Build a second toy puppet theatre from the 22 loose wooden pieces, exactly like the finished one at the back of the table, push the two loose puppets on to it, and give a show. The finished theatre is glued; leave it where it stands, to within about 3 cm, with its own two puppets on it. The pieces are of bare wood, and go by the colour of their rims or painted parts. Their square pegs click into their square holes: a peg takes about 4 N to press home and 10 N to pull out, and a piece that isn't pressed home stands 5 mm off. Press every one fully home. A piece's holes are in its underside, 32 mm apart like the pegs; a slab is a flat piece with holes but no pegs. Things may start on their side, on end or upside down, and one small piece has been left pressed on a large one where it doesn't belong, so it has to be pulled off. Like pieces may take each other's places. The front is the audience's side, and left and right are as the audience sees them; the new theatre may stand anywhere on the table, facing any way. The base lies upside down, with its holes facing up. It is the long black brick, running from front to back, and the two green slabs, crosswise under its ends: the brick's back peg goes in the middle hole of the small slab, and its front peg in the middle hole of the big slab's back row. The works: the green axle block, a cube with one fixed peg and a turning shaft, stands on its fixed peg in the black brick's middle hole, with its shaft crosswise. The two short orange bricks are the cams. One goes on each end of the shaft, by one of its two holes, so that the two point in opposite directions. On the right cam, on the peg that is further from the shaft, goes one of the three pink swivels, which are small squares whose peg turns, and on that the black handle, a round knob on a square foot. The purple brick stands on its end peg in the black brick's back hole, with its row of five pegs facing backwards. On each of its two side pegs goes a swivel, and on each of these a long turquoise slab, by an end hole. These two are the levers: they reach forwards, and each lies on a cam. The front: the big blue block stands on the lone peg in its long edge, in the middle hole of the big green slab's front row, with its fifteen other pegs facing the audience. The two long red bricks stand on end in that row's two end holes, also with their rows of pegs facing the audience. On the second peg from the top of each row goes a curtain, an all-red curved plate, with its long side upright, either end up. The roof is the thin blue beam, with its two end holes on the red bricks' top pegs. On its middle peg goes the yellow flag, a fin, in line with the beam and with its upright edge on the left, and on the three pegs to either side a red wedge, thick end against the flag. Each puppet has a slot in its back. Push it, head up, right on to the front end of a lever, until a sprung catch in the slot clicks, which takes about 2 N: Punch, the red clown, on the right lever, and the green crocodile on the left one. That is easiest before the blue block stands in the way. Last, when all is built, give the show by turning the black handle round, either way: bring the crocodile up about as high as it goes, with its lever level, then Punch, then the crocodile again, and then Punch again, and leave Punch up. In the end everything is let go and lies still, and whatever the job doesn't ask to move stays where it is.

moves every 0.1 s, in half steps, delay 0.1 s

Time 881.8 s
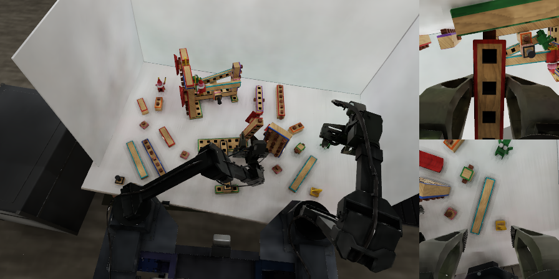C560 R603686347507599515407501537055 L539730391493509599401484495031

L500500500500500500490
L500500500
hold
L503498497
L499512496498500500490
L493524496494500501490
L491526496494498501490
L502522489494500501490
L512520483494502499490
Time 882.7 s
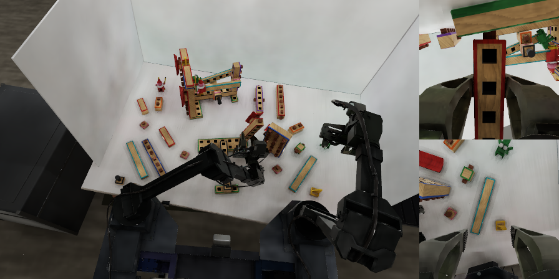C560 R603686347507599515407501537055 L539730391493508599401484494031

L511520485494502499490
L513522478494504501490
L521520475496506501490
L526518469496508501490
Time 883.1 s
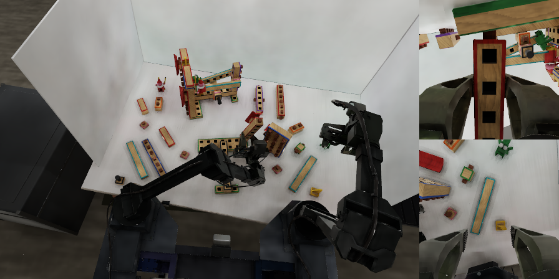C560 R603686347507599515407501537055 L539730391492508599401485493031

L531518464496510501490
L534518461494510501490
L538518458494512501490
L529516467493510497490
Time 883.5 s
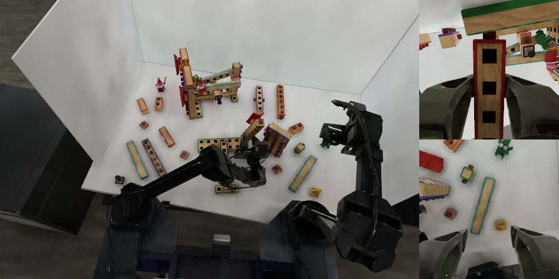C560 R603686347507599515407501537055 L541730390493509599401485494031

L517506477492508494490
L511506485489506490490
L504510491485504489490
L499510494485502489490
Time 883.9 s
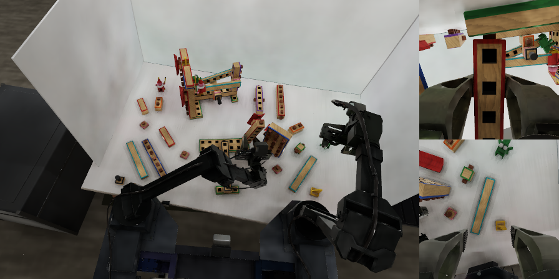C560 R603686347507599515407501537055 L542731389494512599401488495031

L497512495485502487490
L492512500485500489490
L492514502483500490490
L487514505485500489490
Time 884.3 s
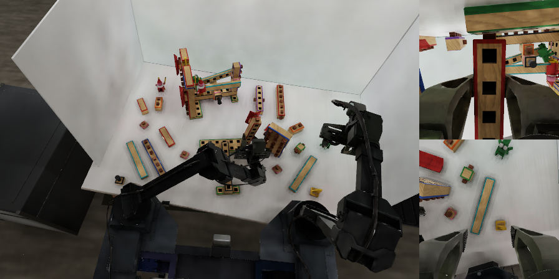C560 R603686347507599515407501537055 L541731390495518598400494496031

L479518509486498491490
L480516511488498493490
L475516516488496494490
L476520512490496500490
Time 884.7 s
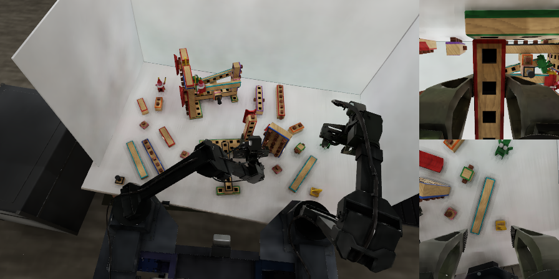C560 R603686347507599515407501537055 L540733391497525597400501496031

L475528506491496504490
L471538507491496506490
L466546504492494508490
L466554502490496509490
L463560500488496509490
L461566499486494509490
L459566501486494509490
L461568499486494509490
L461568499486496511490
L461566499486494509490
L459568499486494509490
L466552502490496509490
L475534506493496506490
L481520508497496503490
L488506509498498500490
L486506509
L484512512
L484512510
L483510508
L486512509
L484512510
L482514510
L484510510
L484514510
L482512510
L484514510
L482512510
L483512508
L482514510
L486510509
L484510510
L484512510
L484510510
L486512509
R494504508500492502512 L483512508499496502525
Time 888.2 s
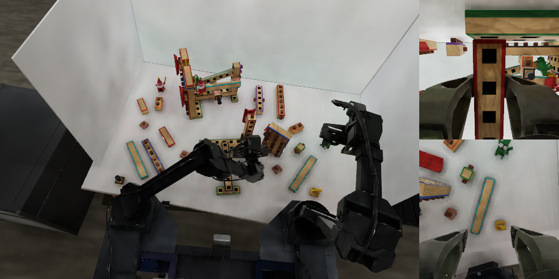C560 R603686347507599515407501537055 L540733391497526596400502497031

R489508515499484502512 L482512510499496502525
R484510520499476502507 L484510510499496502521
R477508526501472504500 L491500506
R482502527502476501500 L494502501
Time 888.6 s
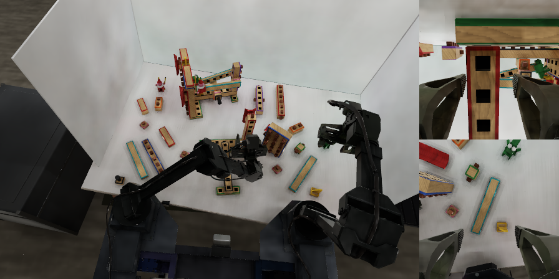C560 R601688349504599514404500528066 L538735392496527596400502495055

R483502523500480502500 L498494492
R484500520500480502500 L501492479
R484500520502480501500 L505486470
R484502520502480501500 L508482463502504500500
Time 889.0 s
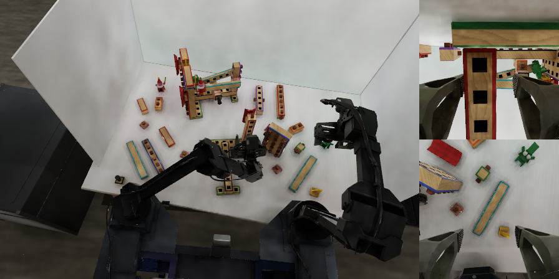C560 R599689352501599515401499515066 L537735391494528596400501494055

R486500518502484501500 L511474469
R488500517502484500500 L512468471500504498500
R488500517502484500500 L508464473497504497500
R486500518502482501500 L512462471497508497500
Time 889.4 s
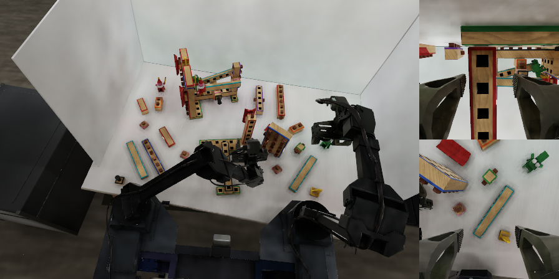C560 R597689354499599515400498506066 L538734386496528596400502495055

R483502516500482502500 L512462471495508497500
R484502518502482501500 L513464468495508497500
R487500515502488501500 L511470475498506499500
R489496513502490501500 L510468479496508499500
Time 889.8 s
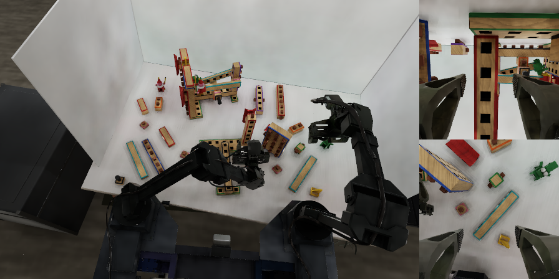C560 R595690356497599515400498496066 L539730381499531595400503498055

R489498513502488500500 L508464480493510497500
R487500513502484500500 L509456477493510496500
R485500516502484501500 L511458475493512496500
R485500516502486501500 L508460473491512496500
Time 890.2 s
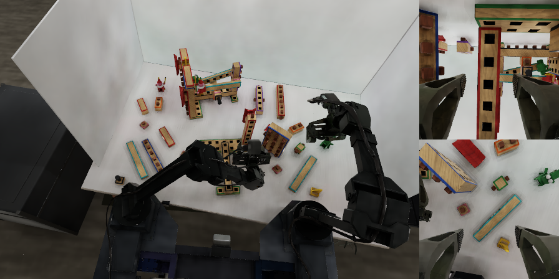C560 R594691358496599515401497489066 L540727378504535593400505502055

R485500516502486501500 L510460473491514498500
R488498511502488501500 L508466480496510499500
R488498511502488501500 L503470479496510499500
R486500511502488501500 L501466477493510497500
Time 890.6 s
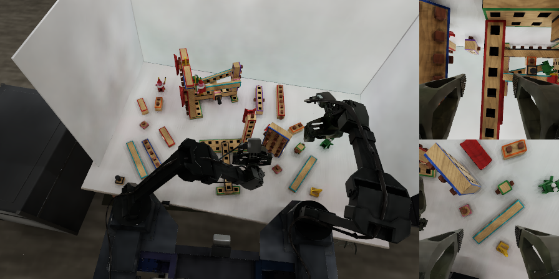C560 R592691360494599515402497481066 L541722375510540591401507507055

R485500514502486501500 L502462473491512496500
R485502514502486500500 L499464471491514498500
R485500514502486501500 L498464474491512496500
R485498514504484501500 L501464471491514496500
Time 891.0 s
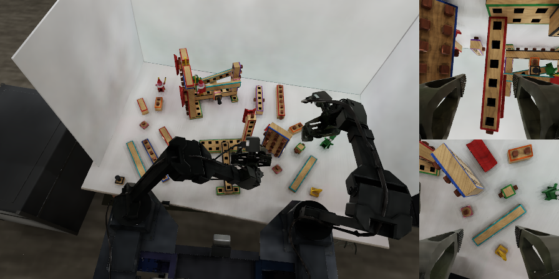C560 R590692361492599515403496474066 L540718372516545588401510512055

R486498511502488501500 L501470477493512497500
R486500511502490501500 L492474483496508501500
R487500513502488500500 L486472491496506501500
R487500513502488501500 L478470495494506501500
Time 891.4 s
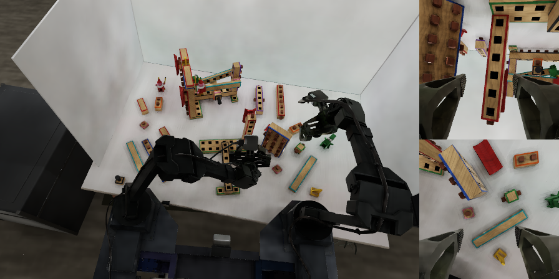C560 R589692363491598515405496468066 L539714369520548585402513516055

R486500511502488501500 L475468498494504501500
R486498511502488501500 L474468502494504501500
R486500511504486499500 L470472503492502502500
R484498512504488501500 L468470503494504501500
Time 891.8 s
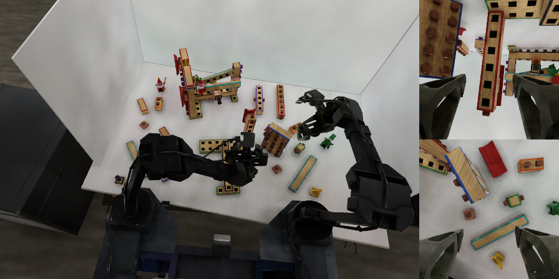C560 R587693364489598515408496461066 L536710368522552582403513518055

R486498509502490501500 L476478502
R486500509502490501500 L475482508497500503500
R486498511502488501500 L472484511
R484500512502488501500 L469482516497498505500
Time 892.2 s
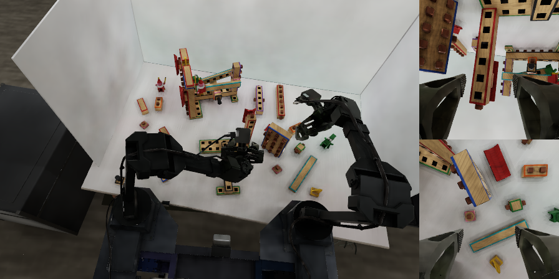C560 R585694365488598515410496456066 L532707368523555580403514518055

R484500512502488501500 L465484516497498507500
R484500510502488501500 L467484516497498505500
R486500511502488501500 L467484516497496505500
R484500512502486501500 L467486516497496505500
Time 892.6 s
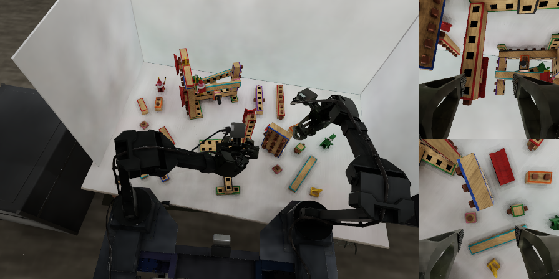C560 R584694367487598515414496450066 L527705371520557579402512516055

R486500509502490501500 L474488512
R486498509504490501500 L473490515499498506500
R486498509504488501500 L471492515499496506500
R482500510502488501500 L467492518499496506500
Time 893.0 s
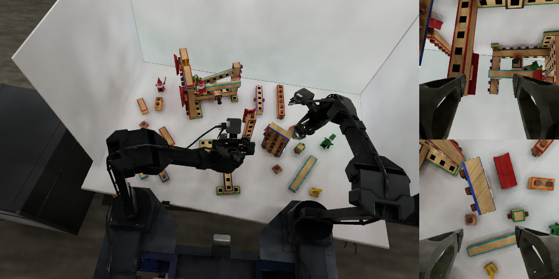C560 R582695368485598515417496444066 L523703373517559579401510514055

R482502510502488501500 L464494521498494509500
R482500510502486501500 L464492521500494508500
R484498510502488501500 L466490520499494506500
R484498510502488501500 L465490518499494506500
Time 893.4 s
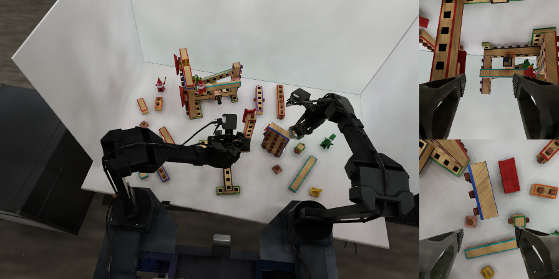C560 R580696369484598515421496439066 L517702376512560579401507510055

R483500508502490501500 L471492515499494506500
R485500508502490501500 L469494516497494507500
R484500510504490501500 L467494516497494507500
R484500512504488501500 L465492518498494509500
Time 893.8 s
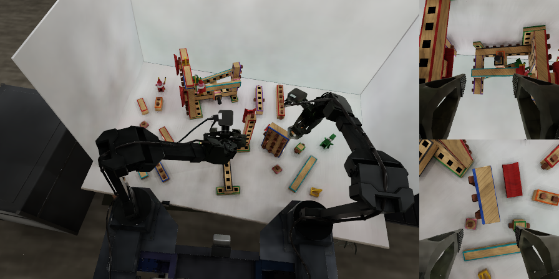C560 R579697370483598514425497434066 L513701378508562578400505506055

R482500510504488501500 L465492518498494509500
R484500510502488501500 L463492517498494509500
R481500508503488503500 L465492516497494507500
R482500510503488503500 L463496517497494507500
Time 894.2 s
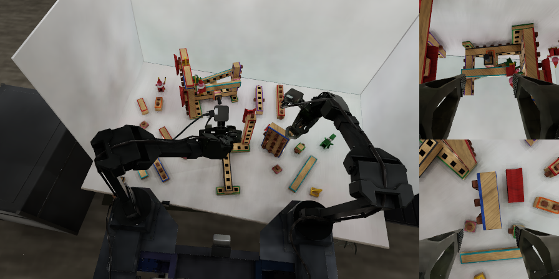C560 R577698372482597514429497429066 L507700381502563577400501502055

R483498508502490501500 L470496513499496506500
R487504507502492501500 L468494514499494506500
R489508507 L468494512497494507500
R488514503 L464494513496494507500
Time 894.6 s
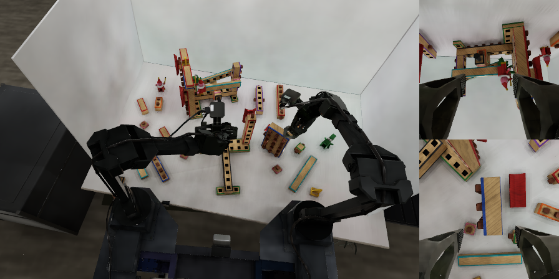C560 R575699373480597514433497426066 L503700383498564576400498498055

R488516501 L460494513496494507500
R487518499 L460494513496494507500
R489520496498496500500 L462496513496494507500
R488522494 L462498513496494507500
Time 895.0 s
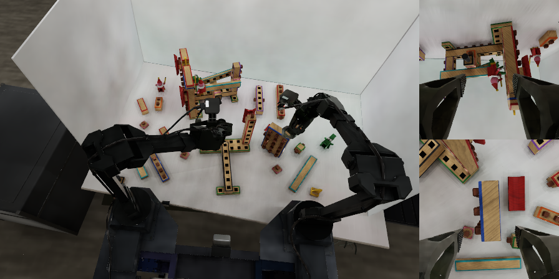C560 R574701374480597515433498425066 L497699385492566574400495494055

R491516496 L469496509497494507500
R490510494 L469496507497496507500
R492504494 L466496506496496507500
R492504494 L463496509495494505500
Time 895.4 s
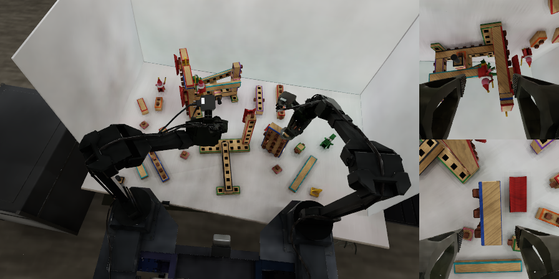C560 R574703375480597515434498425066 L492698387488568572401492491055

R492502494 L459498508496492507500
R492502494 L463496507496494507500
R492500494 L461496507494496508500
R492500494 L463496509494496508500
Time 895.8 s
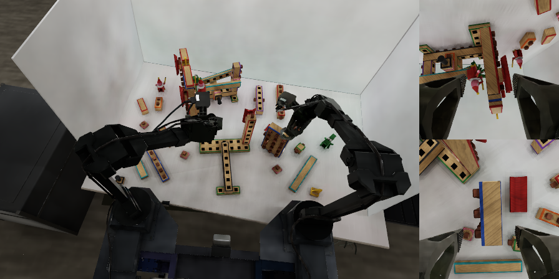C560 R574703375480597514434498425066 L486698388483570570401489487055

R494502493 L466498506495496505500
R494502493 L468498503495496505500
R494502493 L466498502493494506500
R494502493 L462498503493494506500
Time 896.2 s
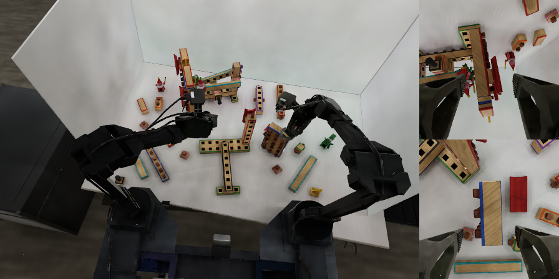C560 R574703375480597514434498425066 L481697389479572567402486484055

R494500493 L460498503493494506500
R494502493 L462498503493494506500
R494502493 L461498501493494506500
R492500494 L461498501493494506500
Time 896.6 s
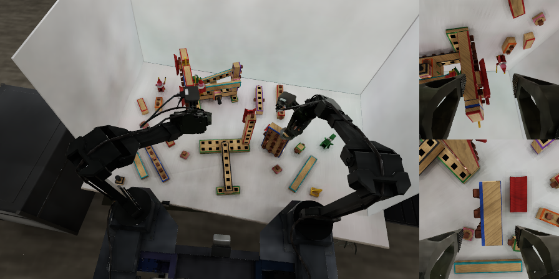C560 R574703375480597514434498425066 L475697389475574563403483481055

R495500495 L467498501495496503500
R494502493 L467500499493496504500
R492502494 L467498498493496504500
R494502493 L462500496491494504500
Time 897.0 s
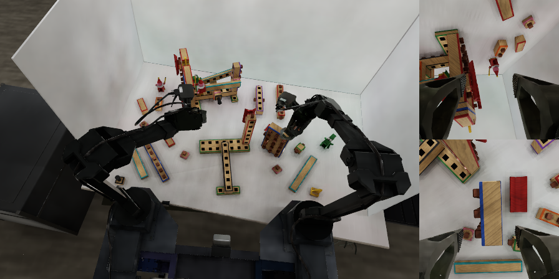C560 R574703375480597514434498425066 L469696389472576559404481478055

R492502494 L460500497491494504500
R494502493 L460500497491496504500
R495500495 L460498495491496504500
R493500496 L460500497491494504500
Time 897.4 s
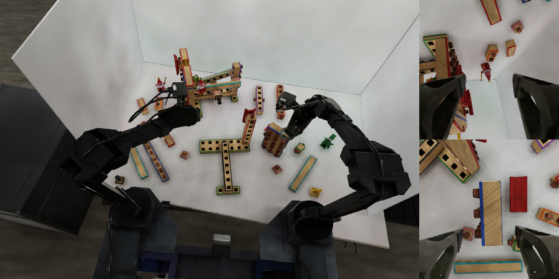C560 R574703375480597514434498425066 L463696389469578554405478476055

R494502493 L469502497492496502500
R494502493 L470498495494496501500
R494502493 L467500491492496502500
R494500493 L465500492490496502500
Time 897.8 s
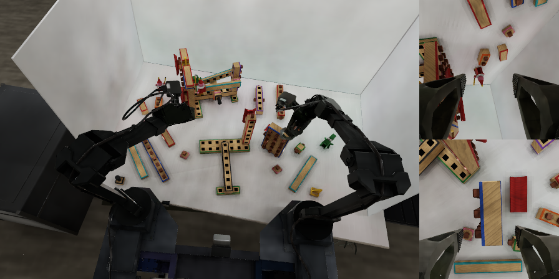C560 R574703375480597514434498425066 L458696388467580550406477474055

R494500493 L463500490490496502500
R495500495 L463500490490496500500
R494502493 L465500490490496500500
R493500496 L460502489488494501500
